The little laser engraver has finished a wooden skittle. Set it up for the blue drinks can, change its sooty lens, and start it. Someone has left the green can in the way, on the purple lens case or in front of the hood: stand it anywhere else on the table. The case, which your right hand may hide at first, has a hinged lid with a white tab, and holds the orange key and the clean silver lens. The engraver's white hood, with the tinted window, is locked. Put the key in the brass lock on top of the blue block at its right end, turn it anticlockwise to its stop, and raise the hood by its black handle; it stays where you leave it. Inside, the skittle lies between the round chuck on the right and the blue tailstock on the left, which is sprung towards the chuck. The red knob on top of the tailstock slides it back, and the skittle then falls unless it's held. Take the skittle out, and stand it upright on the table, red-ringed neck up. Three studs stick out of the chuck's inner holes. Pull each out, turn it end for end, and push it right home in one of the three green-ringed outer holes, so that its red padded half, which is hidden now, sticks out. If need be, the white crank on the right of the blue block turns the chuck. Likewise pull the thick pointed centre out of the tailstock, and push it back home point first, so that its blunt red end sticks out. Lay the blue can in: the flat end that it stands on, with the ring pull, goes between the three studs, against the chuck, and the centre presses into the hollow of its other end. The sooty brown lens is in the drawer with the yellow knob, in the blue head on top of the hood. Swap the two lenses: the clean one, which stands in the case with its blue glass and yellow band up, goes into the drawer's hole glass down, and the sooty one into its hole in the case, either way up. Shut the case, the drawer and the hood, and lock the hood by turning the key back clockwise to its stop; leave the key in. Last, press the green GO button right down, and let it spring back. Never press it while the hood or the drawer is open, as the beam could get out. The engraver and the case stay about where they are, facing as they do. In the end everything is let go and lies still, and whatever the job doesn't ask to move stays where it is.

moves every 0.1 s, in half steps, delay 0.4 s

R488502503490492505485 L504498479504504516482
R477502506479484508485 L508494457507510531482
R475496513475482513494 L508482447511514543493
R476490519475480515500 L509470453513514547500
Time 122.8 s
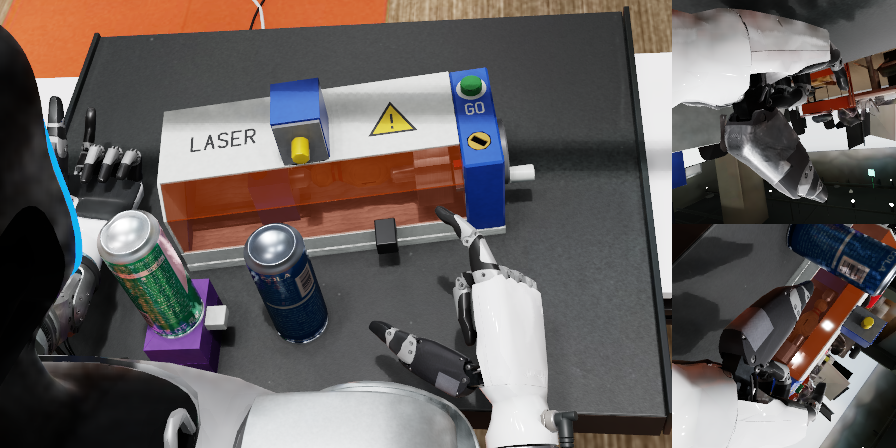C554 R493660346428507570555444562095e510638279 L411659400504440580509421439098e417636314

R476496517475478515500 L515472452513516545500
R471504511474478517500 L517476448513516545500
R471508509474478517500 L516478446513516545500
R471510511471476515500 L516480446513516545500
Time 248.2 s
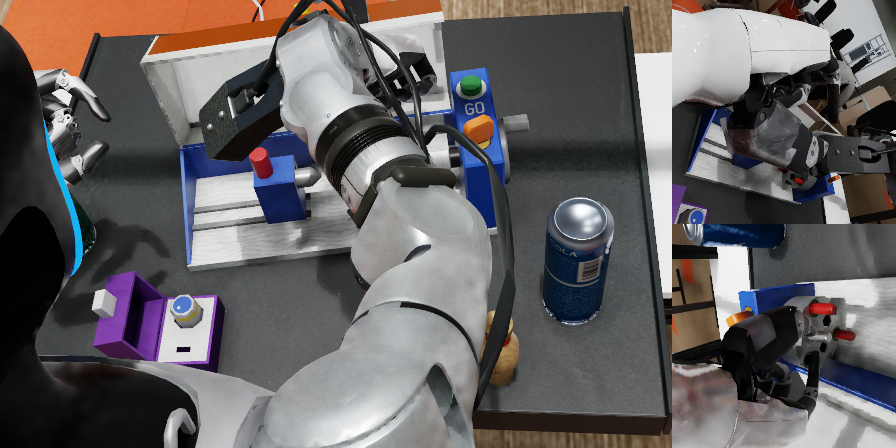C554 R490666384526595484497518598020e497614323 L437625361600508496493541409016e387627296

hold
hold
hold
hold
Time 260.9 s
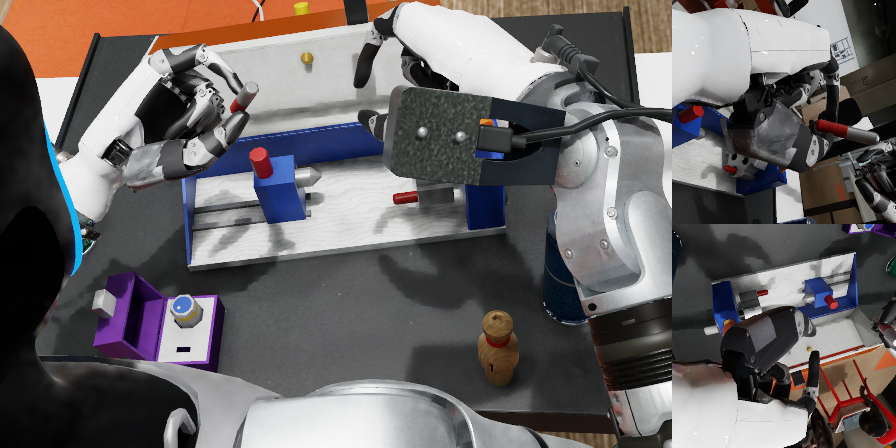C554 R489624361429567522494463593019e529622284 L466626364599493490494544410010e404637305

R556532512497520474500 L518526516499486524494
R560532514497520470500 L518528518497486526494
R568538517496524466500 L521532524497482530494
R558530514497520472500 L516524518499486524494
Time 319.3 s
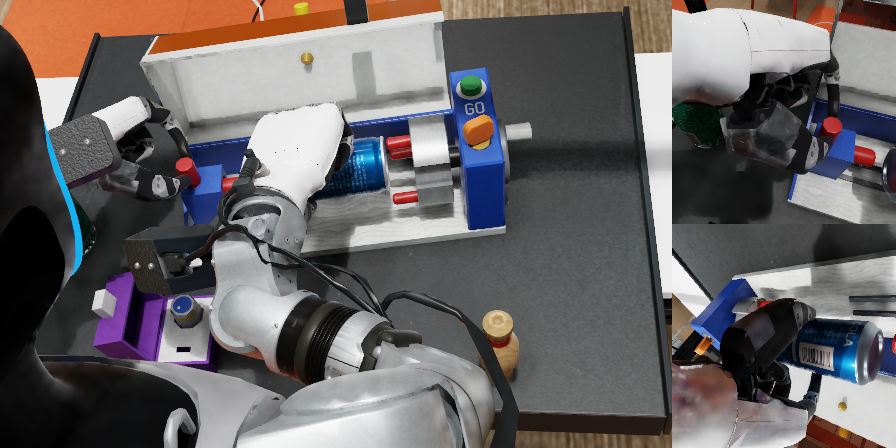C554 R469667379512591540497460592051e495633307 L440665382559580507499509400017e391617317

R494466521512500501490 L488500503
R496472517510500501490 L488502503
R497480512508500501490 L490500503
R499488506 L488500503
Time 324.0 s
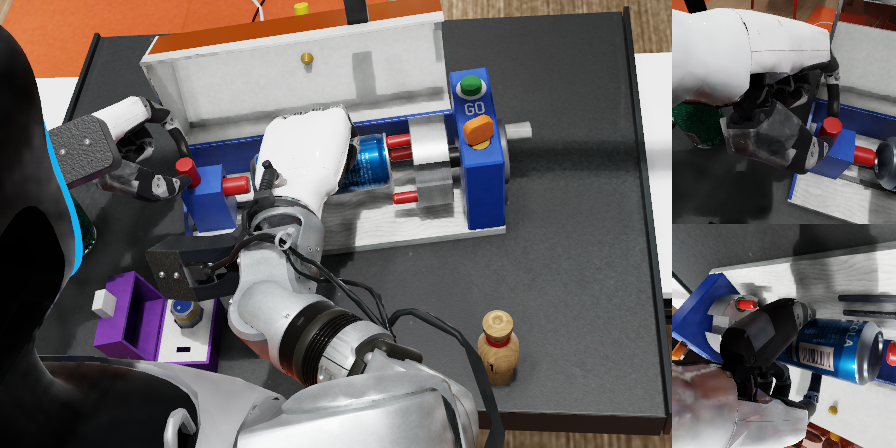C554 R469673384508588547493454588051e493635306 L440665382559580507499509400017e391617317

R542508500498512496490 L488502503
R542508500498512496490 L488502503
R542508500498514496490 L488502503
R542508500498512496490 L488502503
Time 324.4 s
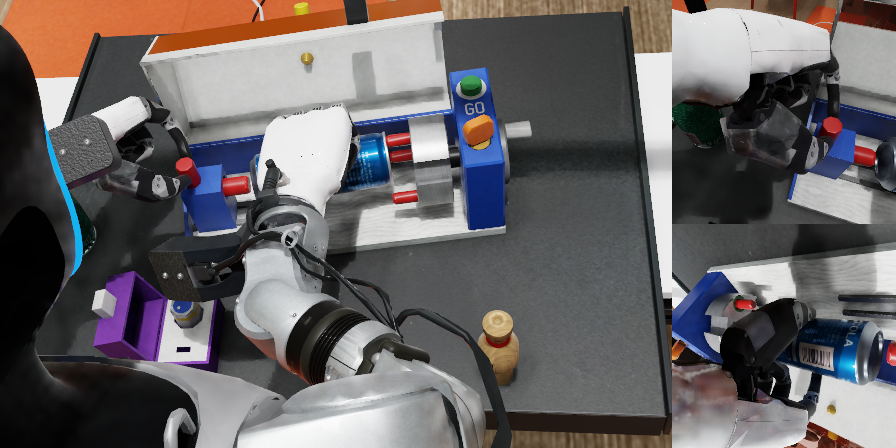C554 R469673384507588547492454588051e493635306 L440665382559580507499509400017e391617317

R542510500498512496490 L488502503
R542508500500512496490 L488502503
R542508500500514496490 L488502503
R542508500500514496490 L488500503
R530508499498514496490 L488502503
R520508498498514496490 L488502503
R516508498498512496490 L488502503
R510508497498510496490 L488500503
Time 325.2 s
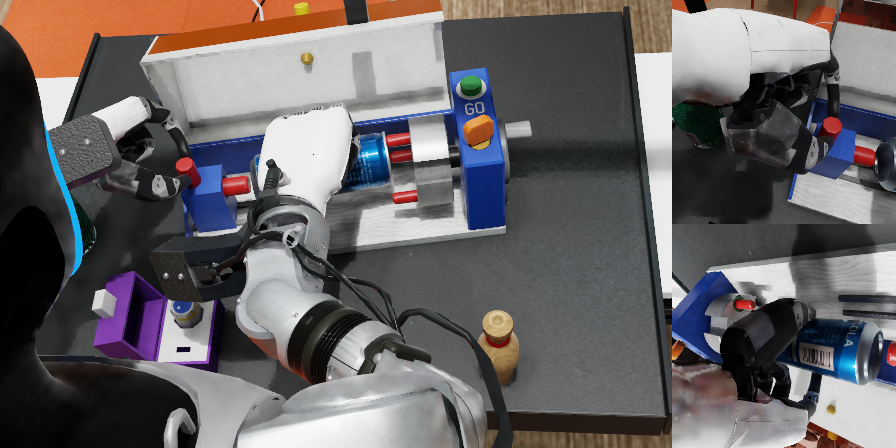C554 R469673384507588547492454588051e493635306 L440665382559580507499509400017e391617317

R504506498500506496490 L490500503
R502506498500506496490 L490500503
R492502499 L488502503
R482498500 L488502503
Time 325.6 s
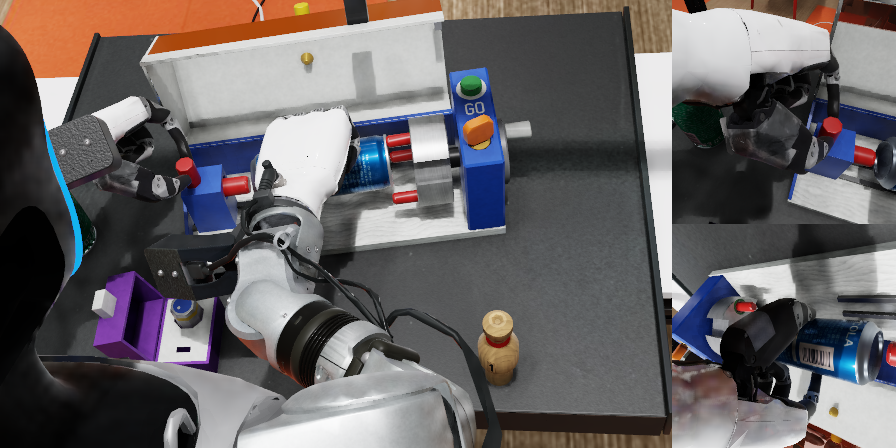C554 R469673384509588546495454589051e491635306 L440665382559580507499509400017e391617317

R488498501 L488502503
R494498501 L486502503
L486502503
L488502503
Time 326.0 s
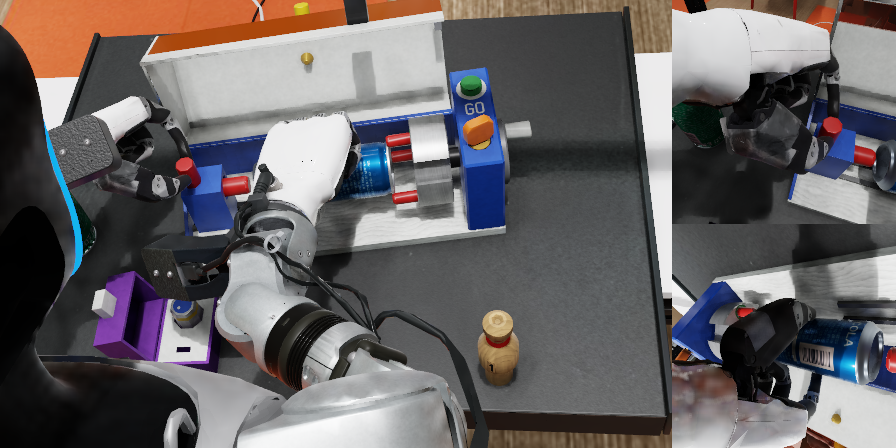C554 R469674384511589545498455589051e489634306 L440665382559580507499509400017e391617317

L488502503
R496498500 L486502503
L486502503
L488502503
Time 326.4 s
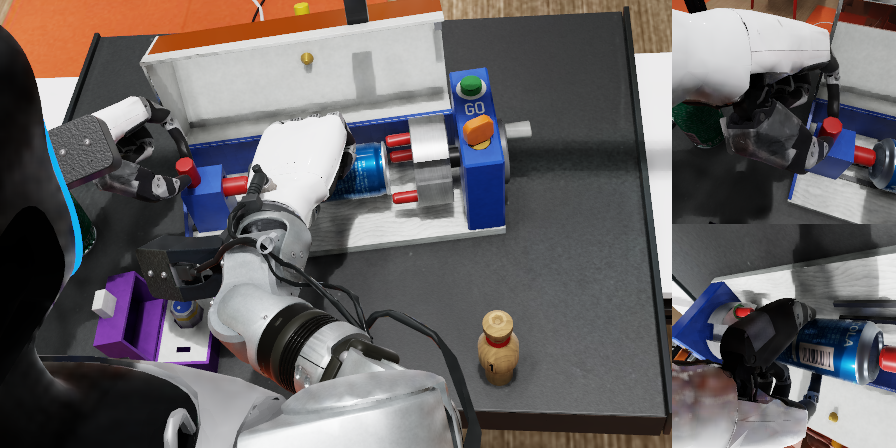C554 R468674384512589545498455589051e488634306 L440665382559580507499509400017e391617317

L488502503
L486502503
R506498501 L488502503
R513498505 L488502503
R514498503 L486502503
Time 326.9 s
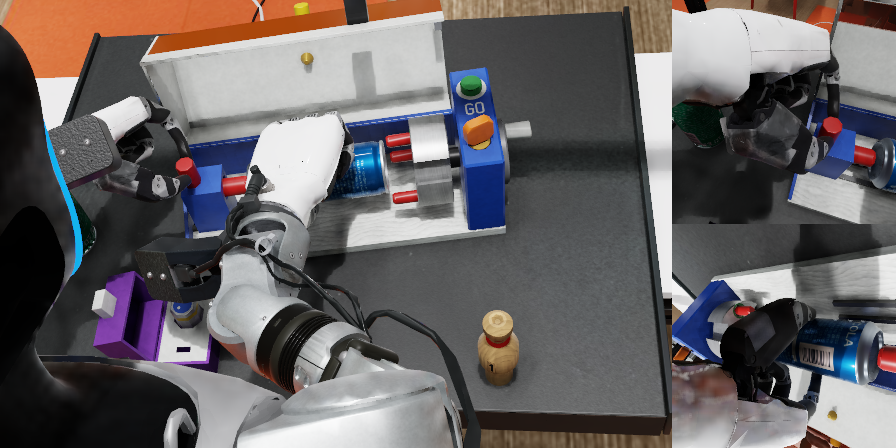C554 R468674384512588545497455589051e489634306 L440665382559580507499509400017e391617317

R514500501 L486502503
R516502500 L488502503
R520506498 L488502503
R526508497 L488502503
R526508497 L488502503
R530508497496506502490 L488502503
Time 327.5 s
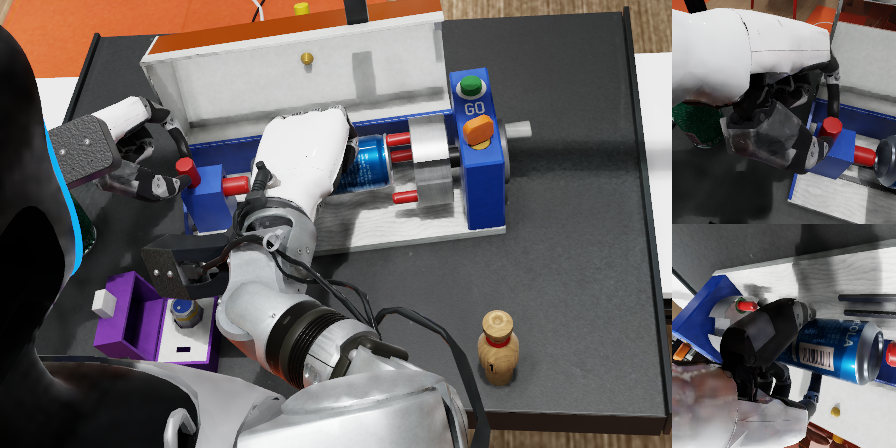C554 R469672385512588547495453588051e490634306 L440665382559580507499509400017e391617317

R536508496496508500490 L488502503
R540508498496508500490 L488502503
R544510497496510500490 L488502503
R544510497496510500490 L488502503
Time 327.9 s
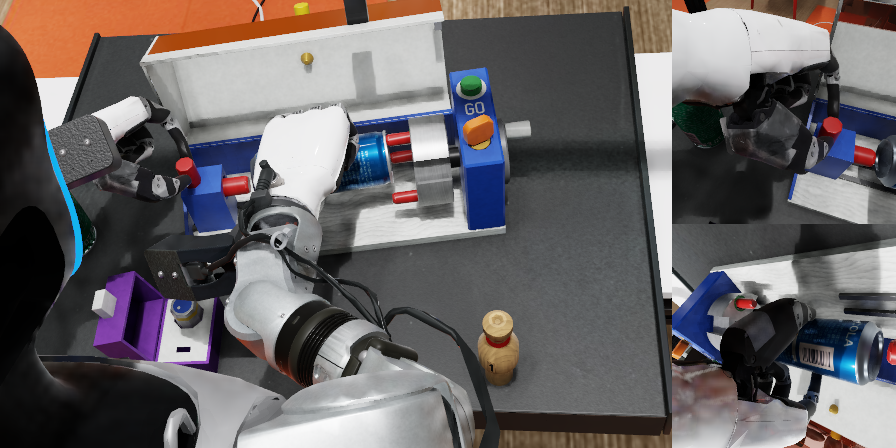C554 R469672385510588547493453588051e492634306 L440665382559580507499509400017e391617317

R544510499496512500490 L488502503
R542510500498514498490 L486502503
R544510499498514498490 L486502503
R544510499498514498490 L488502503
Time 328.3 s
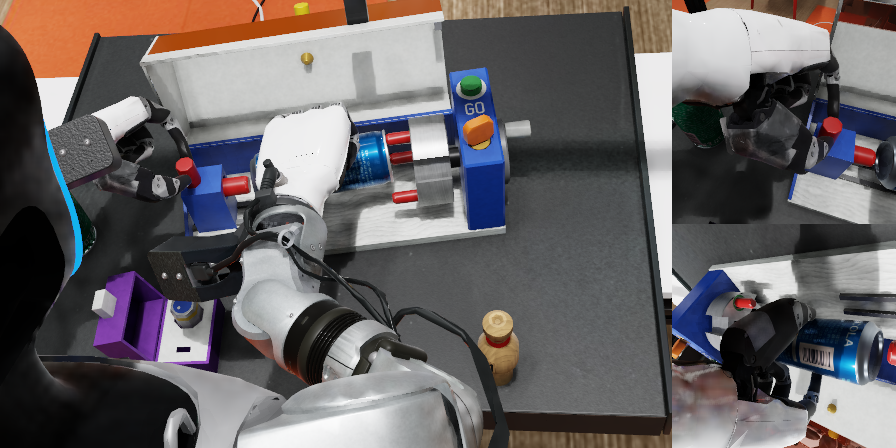C554 R469672384508588547491454588051e493635306 L440665382559580507499509400017e391617317

R542510500496514498490 L488502503
R544510499496514498490 L488502503
R544510499498514498490 L486502503
R542508500498514498490 L486502503
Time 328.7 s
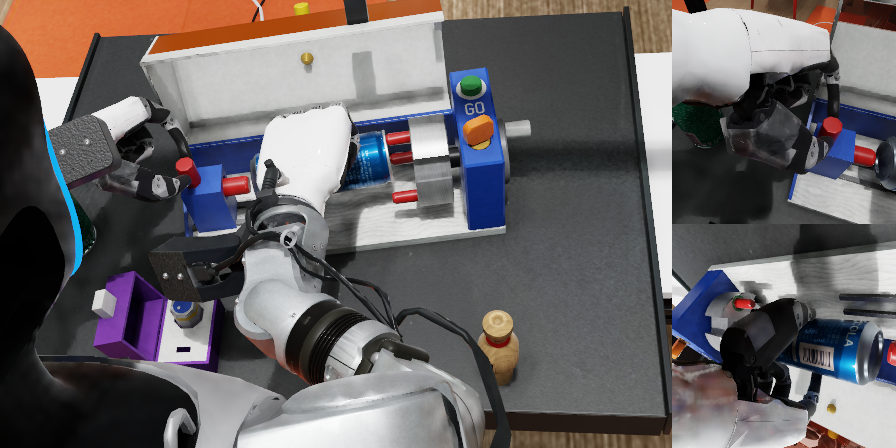C554 R469672385508588547491454588051e493635306 L440665382559580507499509400017e391617317

R542508500498514498490 L488502503
R530508499498512498490 L488502503
R520506498498510498490 L488502503
R514506499498510498490 L486502503
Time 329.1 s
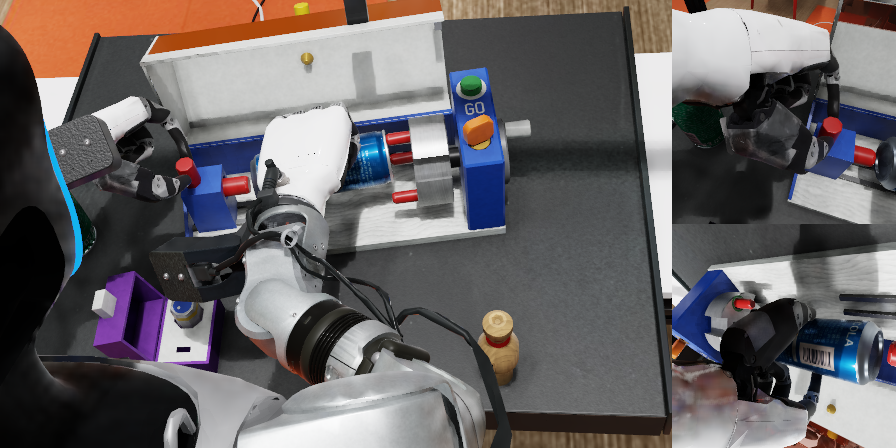C554 R469672385508588547491454588051e493635306 L440665382559580507499509400017e391617317

R508506497498508498490 L486502503
R502506498 L488502503
R496504496498502498490 L488502503
R498504498 L486502503
R491506495498504500490 L486502503
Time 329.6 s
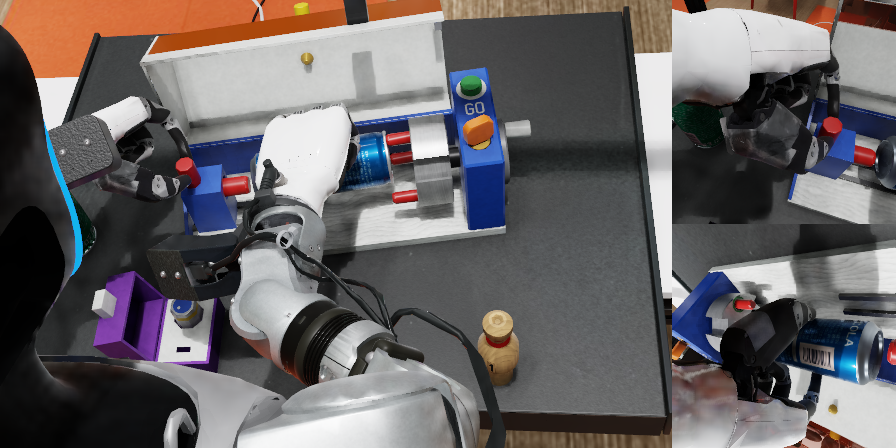C554 R469673385509588547494454588051e492635306 L440665382559580507499509400017e391617317

R489506495498506500490 L488502503
R489506495 L488502503
R490500501 L488502503
R488496501 L488502503
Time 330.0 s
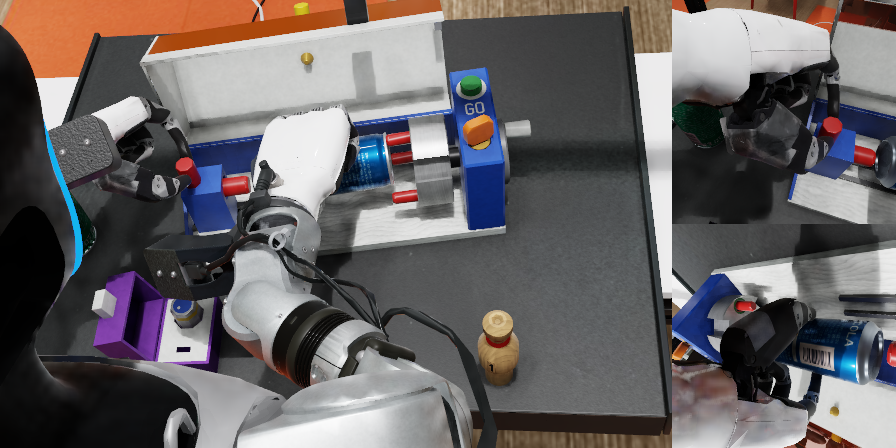C554 R469673384511588546495454589051e490634306 L440665382559580507499509400017e391617317

R488496501 L486502503
R486496501 L486502503
R486496501 L488502503
R488496501 L488502503
